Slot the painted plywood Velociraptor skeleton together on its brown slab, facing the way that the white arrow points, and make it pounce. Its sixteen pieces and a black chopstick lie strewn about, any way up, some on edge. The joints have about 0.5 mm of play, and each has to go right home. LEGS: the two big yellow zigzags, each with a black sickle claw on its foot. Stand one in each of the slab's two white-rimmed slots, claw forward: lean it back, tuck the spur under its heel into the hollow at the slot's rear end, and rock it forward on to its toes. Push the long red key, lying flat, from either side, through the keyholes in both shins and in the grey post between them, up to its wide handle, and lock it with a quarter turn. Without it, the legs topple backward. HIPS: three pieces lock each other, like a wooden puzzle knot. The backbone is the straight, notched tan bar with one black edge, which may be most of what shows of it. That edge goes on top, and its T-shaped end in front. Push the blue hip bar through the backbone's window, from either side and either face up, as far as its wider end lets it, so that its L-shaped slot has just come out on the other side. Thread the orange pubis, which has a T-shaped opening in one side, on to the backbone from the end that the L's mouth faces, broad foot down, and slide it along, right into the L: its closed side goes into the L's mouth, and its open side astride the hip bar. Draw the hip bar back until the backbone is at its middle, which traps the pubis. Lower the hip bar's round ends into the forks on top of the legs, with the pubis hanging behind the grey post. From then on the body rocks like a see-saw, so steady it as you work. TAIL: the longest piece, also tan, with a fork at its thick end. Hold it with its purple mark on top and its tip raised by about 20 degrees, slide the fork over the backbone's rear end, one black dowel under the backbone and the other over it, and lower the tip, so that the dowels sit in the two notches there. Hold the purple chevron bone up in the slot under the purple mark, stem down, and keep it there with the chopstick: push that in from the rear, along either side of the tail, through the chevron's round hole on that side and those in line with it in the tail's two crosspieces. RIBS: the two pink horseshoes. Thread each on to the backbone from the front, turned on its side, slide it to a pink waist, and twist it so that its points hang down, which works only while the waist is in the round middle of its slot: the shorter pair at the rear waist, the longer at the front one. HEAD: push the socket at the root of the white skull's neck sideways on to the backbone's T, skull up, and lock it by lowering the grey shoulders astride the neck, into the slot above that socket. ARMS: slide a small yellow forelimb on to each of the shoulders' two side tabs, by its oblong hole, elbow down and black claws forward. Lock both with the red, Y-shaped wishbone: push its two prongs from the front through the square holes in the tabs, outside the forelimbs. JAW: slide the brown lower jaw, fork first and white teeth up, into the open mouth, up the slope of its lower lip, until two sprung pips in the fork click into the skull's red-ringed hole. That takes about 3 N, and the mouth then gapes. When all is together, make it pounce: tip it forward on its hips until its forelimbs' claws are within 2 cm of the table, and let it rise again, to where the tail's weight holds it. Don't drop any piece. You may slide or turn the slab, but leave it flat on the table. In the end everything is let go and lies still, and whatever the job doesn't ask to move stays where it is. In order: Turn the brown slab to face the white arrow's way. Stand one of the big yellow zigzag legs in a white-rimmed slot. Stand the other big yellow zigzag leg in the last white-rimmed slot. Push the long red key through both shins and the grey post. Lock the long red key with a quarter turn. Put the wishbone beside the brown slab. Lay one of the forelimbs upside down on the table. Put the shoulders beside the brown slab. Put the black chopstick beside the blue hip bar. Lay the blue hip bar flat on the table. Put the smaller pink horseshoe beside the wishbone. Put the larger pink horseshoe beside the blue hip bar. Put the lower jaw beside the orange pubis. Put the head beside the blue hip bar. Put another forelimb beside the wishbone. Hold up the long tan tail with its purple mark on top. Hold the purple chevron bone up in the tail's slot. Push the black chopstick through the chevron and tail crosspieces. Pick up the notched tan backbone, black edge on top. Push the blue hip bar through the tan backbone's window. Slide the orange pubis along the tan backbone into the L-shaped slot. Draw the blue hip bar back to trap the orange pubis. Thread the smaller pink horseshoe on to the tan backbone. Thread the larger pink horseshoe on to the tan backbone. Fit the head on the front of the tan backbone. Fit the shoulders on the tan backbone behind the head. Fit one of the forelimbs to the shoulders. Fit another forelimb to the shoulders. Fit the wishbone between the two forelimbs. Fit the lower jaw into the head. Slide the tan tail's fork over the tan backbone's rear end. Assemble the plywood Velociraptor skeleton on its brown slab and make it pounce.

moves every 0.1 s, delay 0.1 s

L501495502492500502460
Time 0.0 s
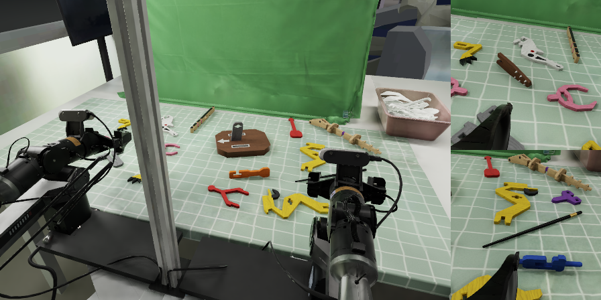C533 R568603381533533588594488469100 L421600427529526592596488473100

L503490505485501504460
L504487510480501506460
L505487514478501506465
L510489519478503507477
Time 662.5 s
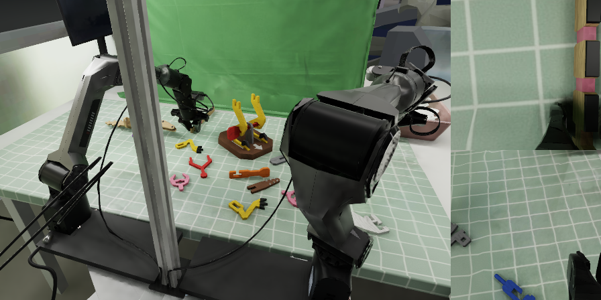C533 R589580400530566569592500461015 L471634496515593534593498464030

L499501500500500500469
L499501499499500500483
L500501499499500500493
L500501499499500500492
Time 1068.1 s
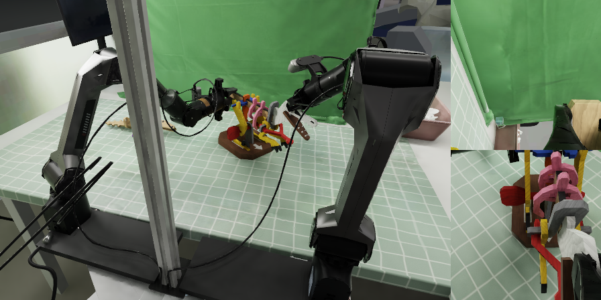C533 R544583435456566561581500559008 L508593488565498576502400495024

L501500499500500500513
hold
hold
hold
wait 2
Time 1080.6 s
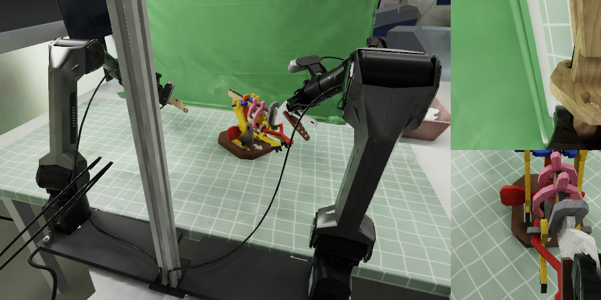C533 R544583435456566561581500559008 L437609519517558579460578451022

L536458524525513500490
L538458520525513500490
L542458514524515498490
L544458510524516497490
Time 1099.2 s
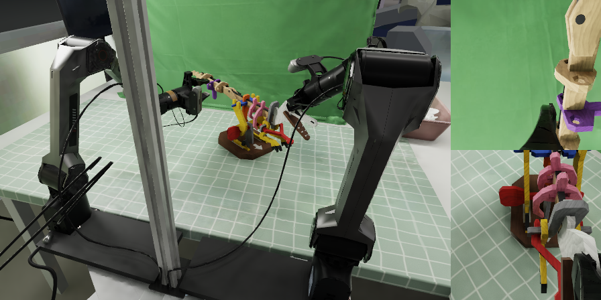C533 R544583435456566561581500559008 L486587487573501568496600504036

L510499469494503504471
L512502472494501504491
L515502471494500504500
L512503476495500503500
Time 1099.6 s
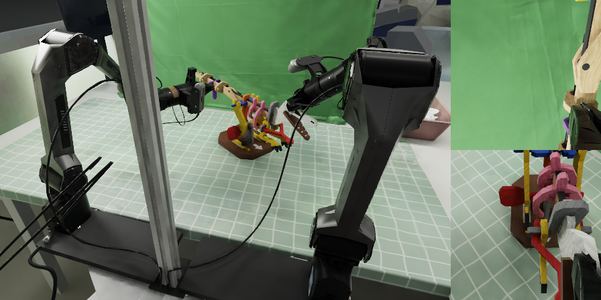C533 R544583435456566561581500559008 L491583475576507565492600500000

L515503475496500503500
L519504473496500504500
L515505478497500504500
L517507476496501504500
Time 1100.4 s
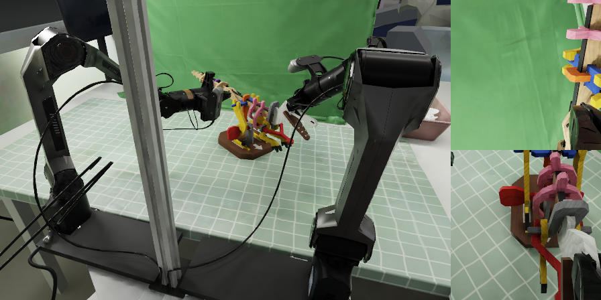C533 R544583435456566561581500559008 L504583458578515561485599495000

L521509484
L520514494
L519517502
L519516505
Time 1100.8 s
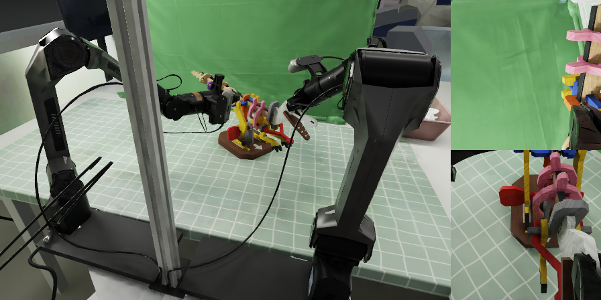C533 R544583435456566561581500559008 L510584454578516560485599494000

L517514505
L513511504
L510508505
L508505506
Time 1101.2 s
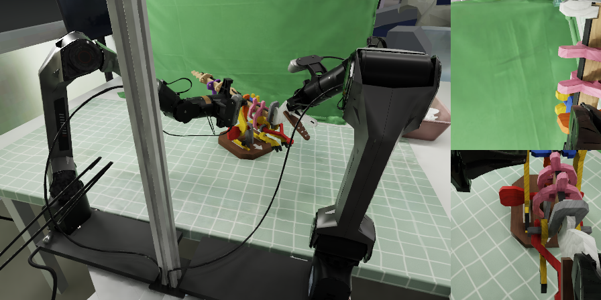C533 R544583435456566561581500559008 L516587455578517560483598494000

L508504507
L506505505
L505507505
L505508506
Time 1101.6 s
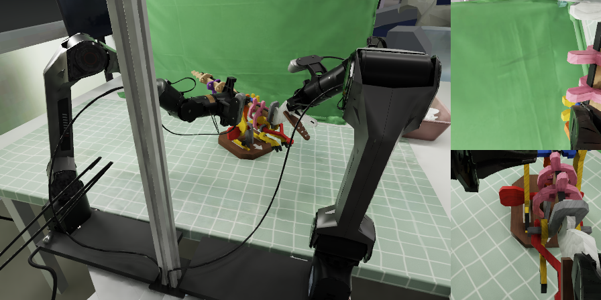C533 R544583435456566561581500559008 L518586456578515561485599495000

L504508505
L502508504
L501508503
L500509503
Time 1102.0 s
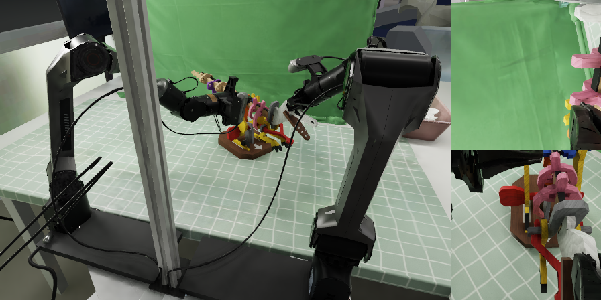C533 R544583435456566561581500559008 L519586457578515560485599495000

L500509503
L499509502
L499507502
L499504501
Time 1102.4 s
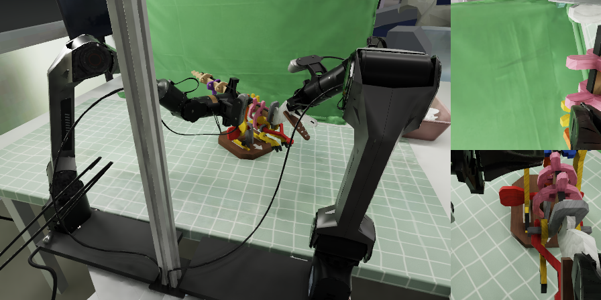C533 R544583435456566561581500559008 L520587457578516560484599494000

L500503501
hold
hold
hold
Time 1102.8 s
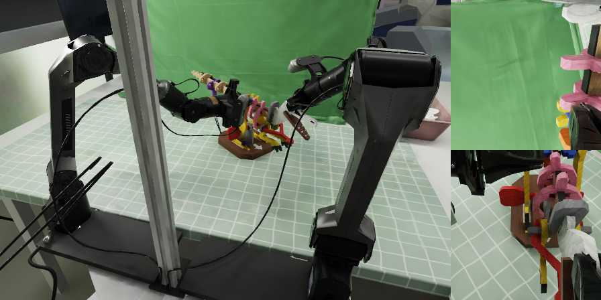C533 R544583435456566561581500559008 L520588457578517560483598494000

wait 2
L501499501
L502499502
L503499503
L503500503
L503500503
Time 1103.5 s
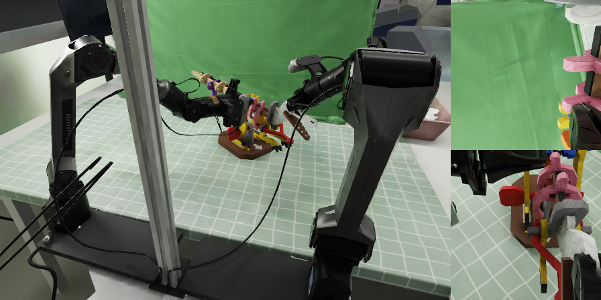C533 R544583435456566561581500559008 L520588458578517560484598494000

L503500504
L503500504
L503500504
L502500502
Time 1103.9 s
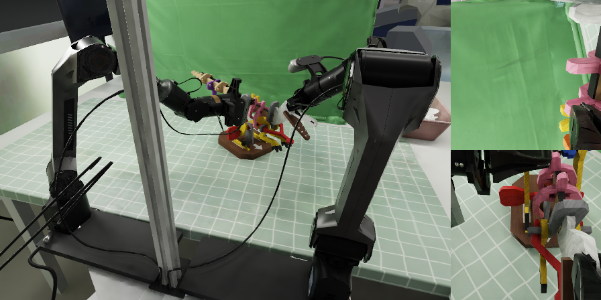C533 R544583435456566561581500559008 L521588459578517561484598493000

hold
hold
hold
L501500502
L502500502
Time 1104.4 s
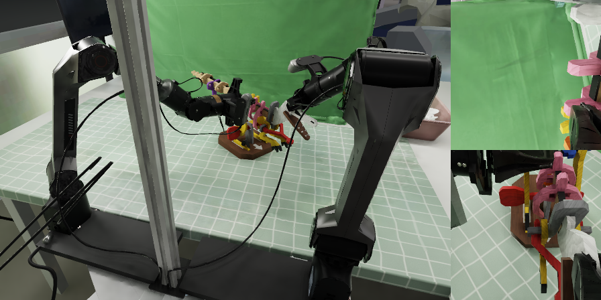C533 R544583435456566561581500559008 L522588459578517560483598493000

L502500502
hold
hold
hold
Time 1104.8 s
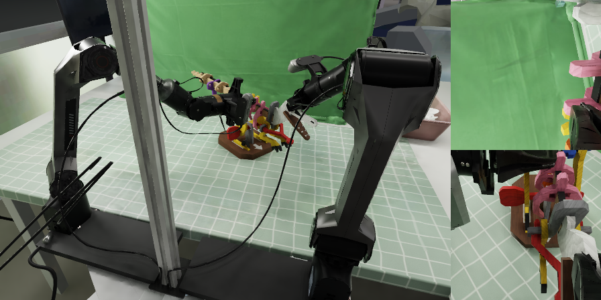C533 R544583435456566561581500559008 L522588460578517561483598493000

hold
L489498490
L477495480
L475494478
L473492475501501499500
L472494472501502499500
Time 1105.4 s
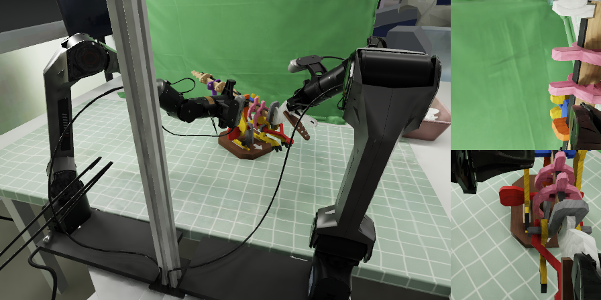C533 R544583435456566561581500559008 L516589456577519561481598492000

L476496475
L477501473499504501540
L476505469498506502540
L479505472498506502540
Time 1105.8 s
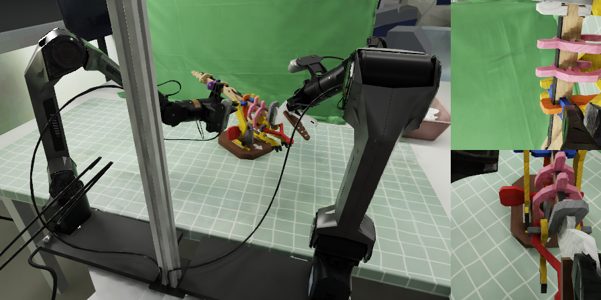C533 R544583435456566561581500559008 L507589449578521559480598492020

L478507470498507503540
L476509469497507504540
L478509472497506503540
L477510472497506503524
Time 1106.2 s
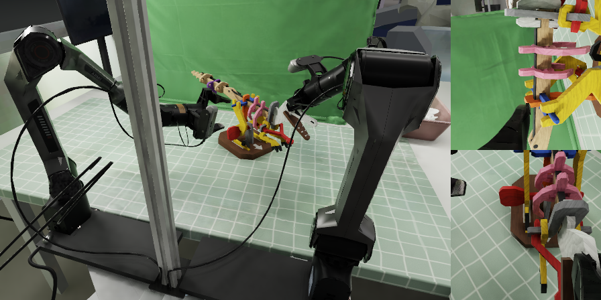C533 R544583435456566561581500559008 L499591440580525554476597491082

L477509473498506503510
L478508474498505503500
L485506481498504502500
L487505484499503502500
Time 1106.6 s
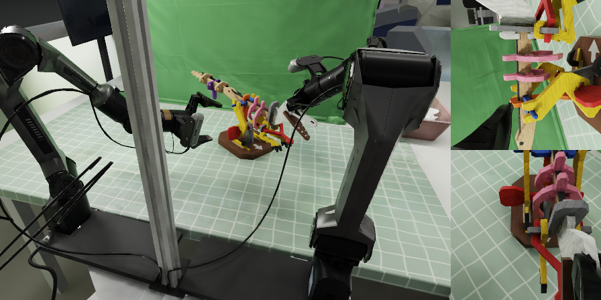C533 R544583435456566561581500559008 L493594432582529549472595490098

L488505485499503502500
L488505485499503502500
L489505486498503501500
L491504487498503501500
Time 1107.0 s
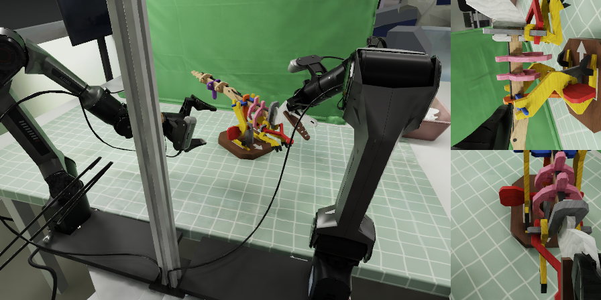C533 R544583435456566561581500559008 L489595429583531547470595490098

L492503489
L493503489
L492504490499502501500
L492504490
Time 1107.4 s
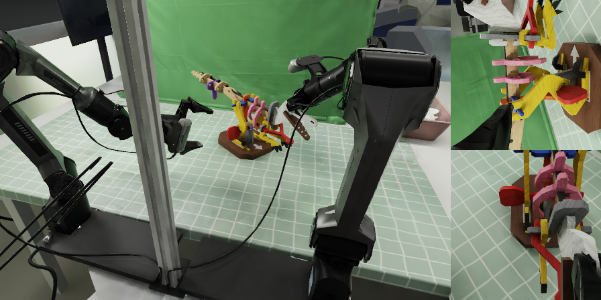C533 R544583435456566561581500559008 L487595426583532545469594489098

L495503492
L497502494
L498501495
L498502495
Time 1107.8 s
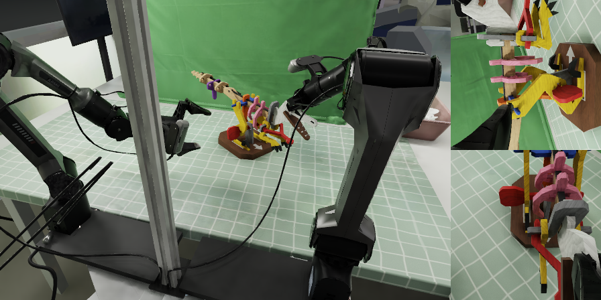C533 R544583435456566561581500559008 L485596425583533545468594489098

L498502495
L499502495
L499500496
L500500497
hold
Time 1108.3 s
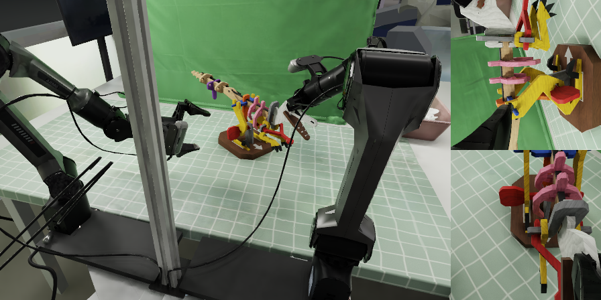C533 R544583435456566561581500559008 L485596425583533544468594489098

hold
hold
hold
hold
L501502504494497496460
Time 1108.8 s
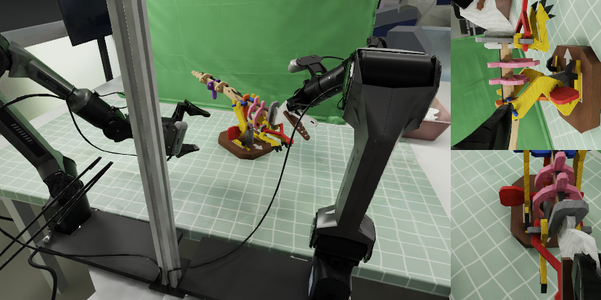C533 R544583435456566561581500559008 L485596424583533544468594489098

L502504507488493493460
L503507511483491490460
L504508513481490489466
L505507515480489487478
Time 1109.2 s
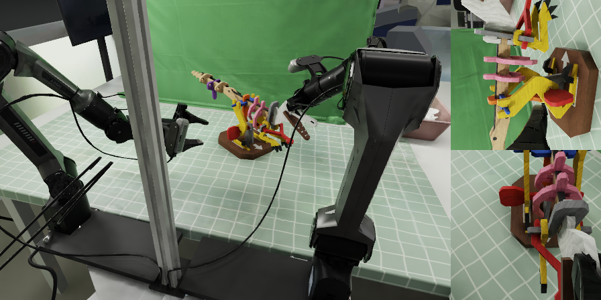C533 R544583435456566561581500559008 L486598425583533544475594476047

L505505516481489487492
L506503517481489487500
L506503518481489487500
L506504519481488487500
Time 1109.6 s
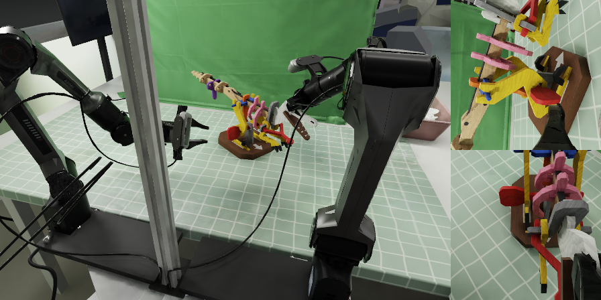C533 R544583435456566561581500559008 L487601428583533545490588454032

L506504519481488487500
L507504519481488487500
L506504519481488486500
L506504519481489486500
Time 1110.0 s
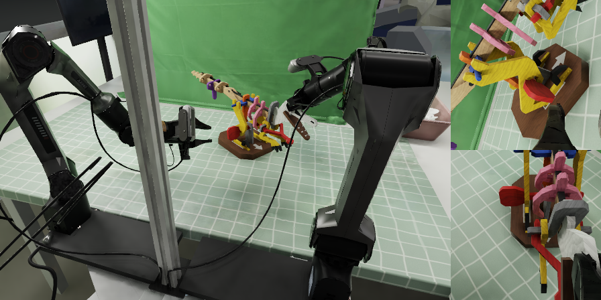C533 R544583435456566561581500559008 L489603432581533548507576436032

L506504519481489487500
L506504518481489487500
L506504516481489487500
L505504515481489487500
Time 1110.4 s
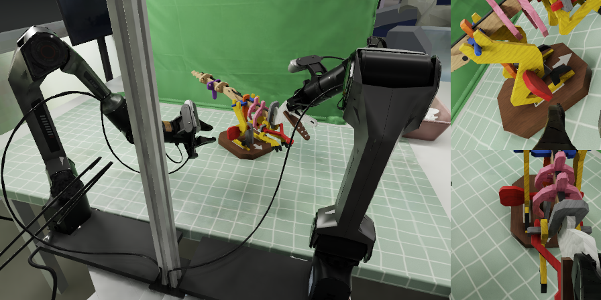C533 R544583435456566561581500559008 L491605436580533550524559423032

L504503515481488487500
L503503515481488487500
L503503515481488487500
L504504515481489488500
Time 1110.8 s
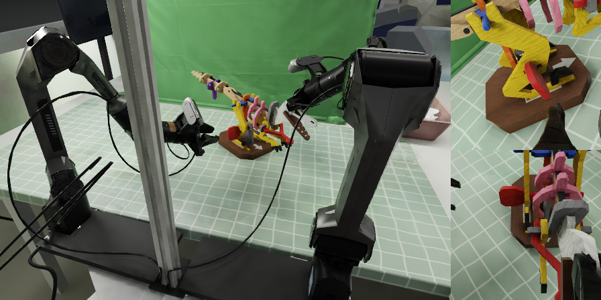C533 R544583435456566561581500559008 L493606439579533551539537416032

L504505516481489488500
L506508519481489488500
L507510521480489489500
L509510520486491492500
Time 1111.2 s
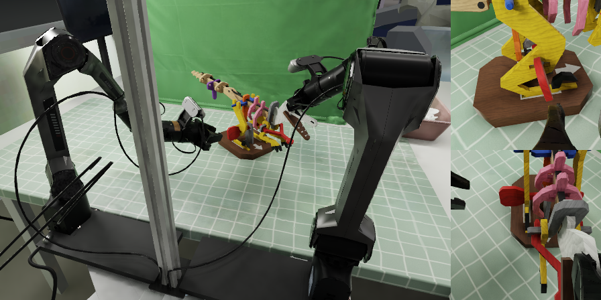C533 R544583435456566561581500559008 L495608443578534553552513416032

L509509518491494496500
L508508515496497498500
L506506514498497499500
L505506512
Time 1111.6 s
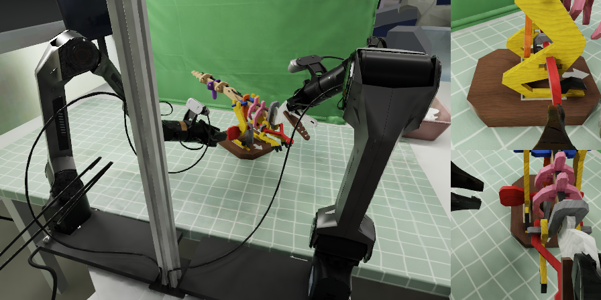C533 R544583435456566561581500559008 L498610447576535554557501418032

L505504511499498500500
L505503511
L505503512499499499500
L503504510
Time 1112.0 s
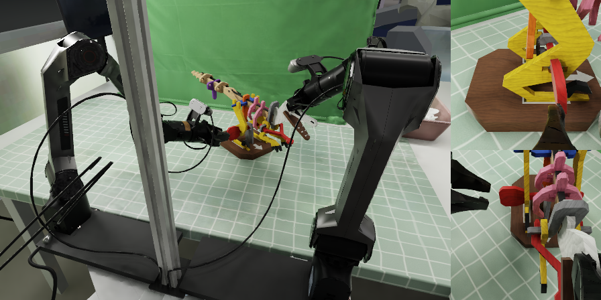C533 R544583435456566561581500559008 L500611449576535554558500419032

L501504507
L501502505
L501501505
L501500505
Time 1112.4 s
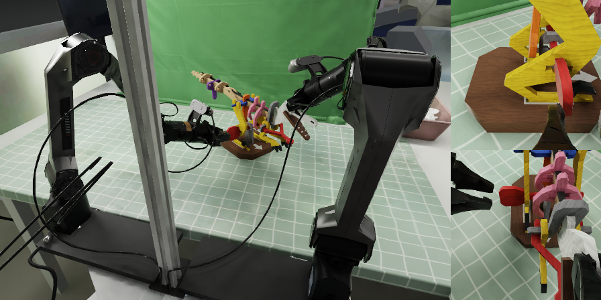C533 R544583435456566561581500559008 L500612450576536554558499419032

L500500505
L500500504
L500500503
hold
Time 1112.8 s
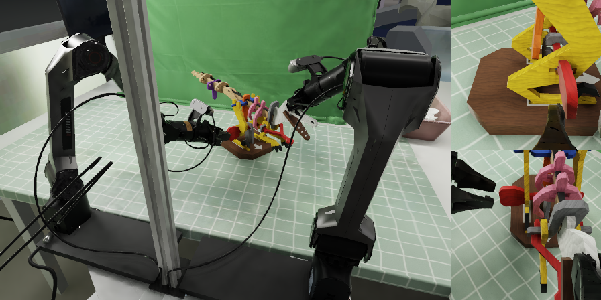C533 R544583435456566561581500559008 L500612451576535555559499419032

hold
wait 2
L504503503500500500491
L509504507500500500491
L508504506500500500495
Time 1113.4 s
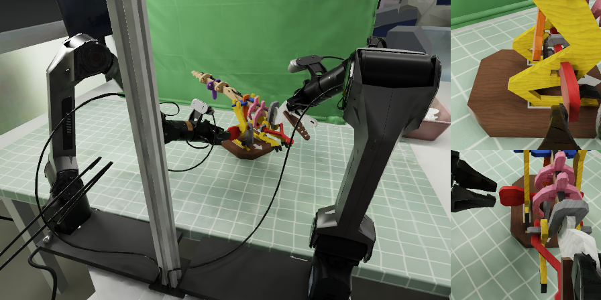C533 R544583435456566561581500559008 L501613452576535555559499419026

L508503506
L507504506
L507504506
L505503504
